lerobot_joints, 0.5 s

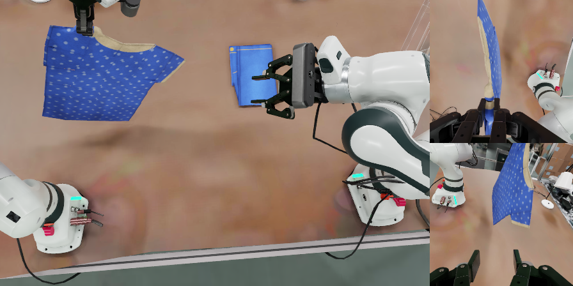R joints 32 -60 31 -159 68 143 -71, 178 -107 445, 26 76 -60, 96 -11 27, 51. L joints -45 -9 -7 -86 10 63 41, 291 245 576, -1 28 -96, -100 -1 0, 11. Camera -153 14 1202, 27 -2 -96, -8 -100 -1
{"right_j1.pos": 31.6, "right_j2.pos": -60.3, "right_j3.pos": 31.1, "right_j4.pos": -158.6, "right_j5.pos": 68.3, "right_j6.pos": 143.1, "right_j7.pos": -71.4, "right_grip.pos": 60, "left_j1.pos": -44.8, "left_j2.pos": -9.4, "left_j3.pos": -6.9, "left_j4.pos": -86.0, "left_j5.pos": 9.8, "left_j6.pos": 62.8, "left_j7.pos": 41.5, "left_grip.pos": 13}

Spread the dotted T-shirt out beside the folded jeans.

{"right_j1.pos": 29.6, "right_j2.pos": -53.8, "right_j3.pos": 30.7, "right_j4.pos": -154.6, "right_j5.pos": 67.7, "right_j6.pos": 142.4, "right_j7.pos": -73.8, "right_grip.pos": 60, "left_j1.pos": -44.8, "left_j2.pos": -9.4, "left_j3.pos": -6.9, "left_j4.pos": -86.0, "left_j5.pos": 9.7, "left_j6.pos": 63.0, "left_j7.pos": 41.5, "left_grip.pos": 0}
